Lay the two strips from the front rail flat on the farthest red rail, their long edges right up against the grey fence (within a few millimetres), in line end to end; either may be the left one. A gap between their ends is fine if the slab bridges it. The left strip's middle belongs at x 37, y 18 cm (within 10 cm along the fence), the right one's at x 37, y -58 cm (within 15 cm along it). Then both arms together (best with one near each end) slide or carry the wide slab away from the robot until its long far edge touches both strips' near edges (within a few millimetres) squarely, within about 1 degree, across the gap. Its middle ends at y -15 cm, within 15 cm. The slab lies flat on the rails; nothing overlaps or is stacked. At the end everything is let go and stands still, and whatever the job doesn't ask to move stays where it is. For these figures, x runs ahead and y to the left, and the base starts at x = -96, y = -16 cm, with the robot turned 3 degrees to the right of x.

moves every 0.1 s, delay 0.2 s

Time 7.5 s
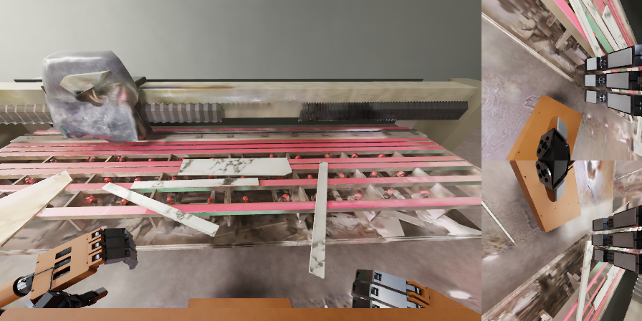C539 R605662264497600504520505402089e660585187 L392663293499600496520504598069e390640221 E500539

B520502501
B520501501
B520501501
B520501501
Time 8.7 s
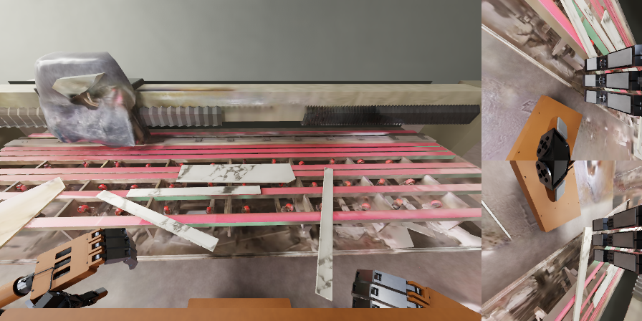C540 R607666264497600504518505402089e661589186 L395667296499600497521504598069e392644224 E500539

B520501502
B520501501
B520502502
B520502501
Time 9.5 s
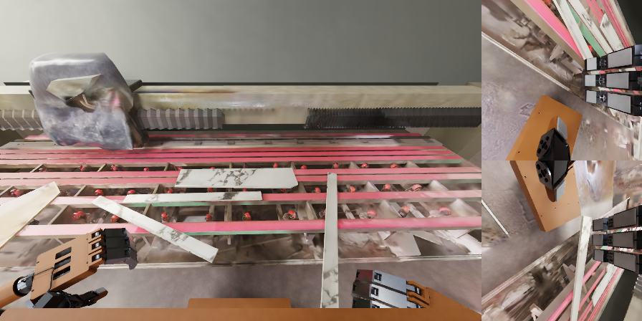C539 R604662261497600504519505402089e658585183 L392663292499600497521504598069e389640220 E500539

B520502501
B520502501
B520501501
B520501502
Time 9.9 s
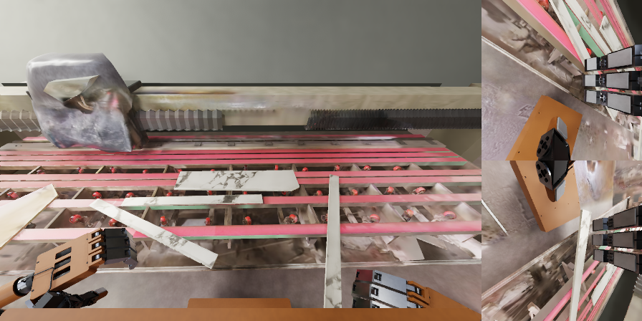C539 R604663263497600504518505402089e658585185 L392664295499600497521504598069e389641223 E500539

B520501502
B520502502
B520502501
B520502501
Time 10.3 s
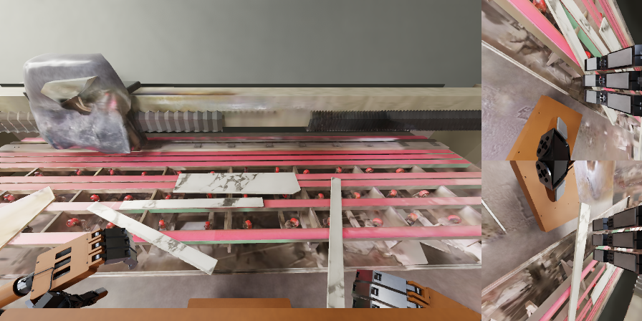C539 R607662265497600504520505402089e662584188 L395663294499600497520504598069e392640222 E500539

B520502501
B520502501
B520502502
B520502502
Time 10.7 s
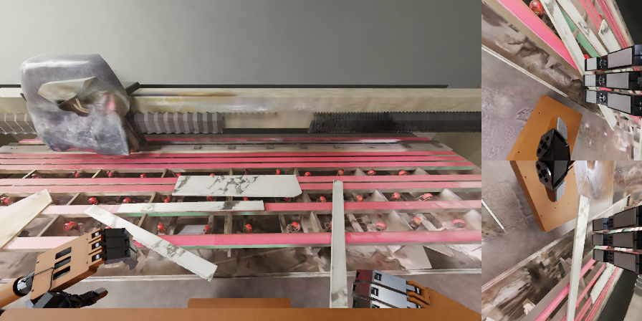C539 R607662260497600504518505402089e661585182 L395663293499600497521504598069e392640220 E500539

B520502502
B520502502
B520501501
B520501501
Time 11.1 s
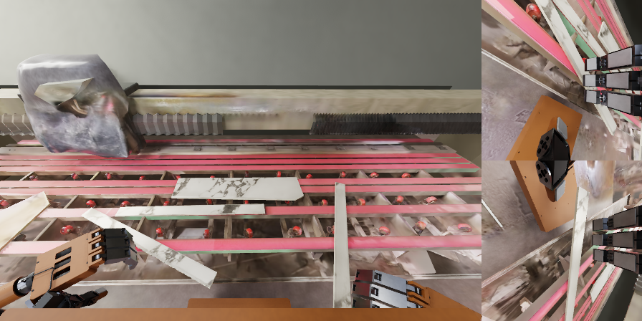C539 R602662263497600504519505402089e656584185 L390662295499600497521504598069e386640223 E500539

B520501501
B520502501
B520502502
B520502502
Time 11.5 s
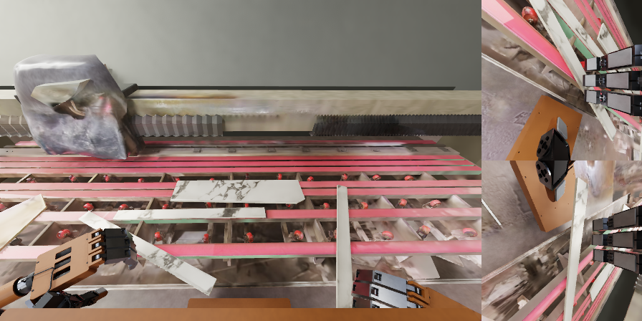C539 R604663263497600504519505402089e658586185 L392664295499600497521504598069e389641223 E500539

B520502502
B520502501
B520502501
B520502502
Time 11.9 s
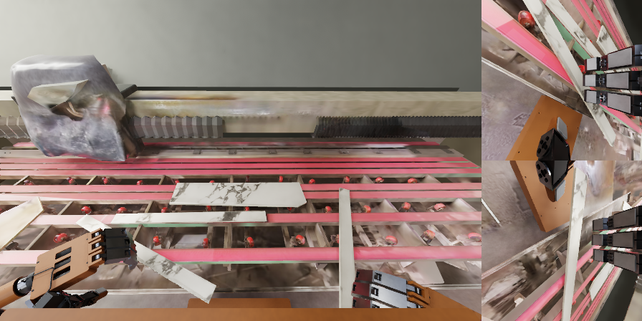C540 R604663260497600504519505402089e658586182 L392664292499600497521504598069e389641220 E500539

B520502501
B520502502
B520501502
B521501501
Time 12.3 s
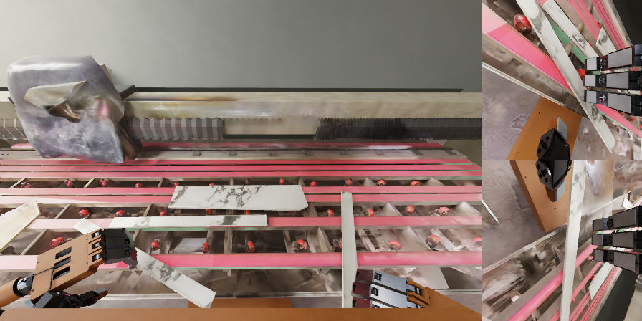C539 R603661262497600504519505402089e657584184 L391662294499600497521504598069e388640222 E500539

B521501501
B521502501
B520502502
B520502502
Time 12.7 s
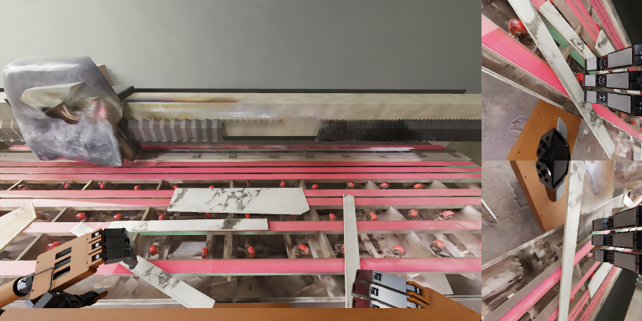C539 R604664263497600504518505402089e658587185 L392665295499600497521504598069e388642223 E500539

B520502501
B520502502
B520502501
B520502501
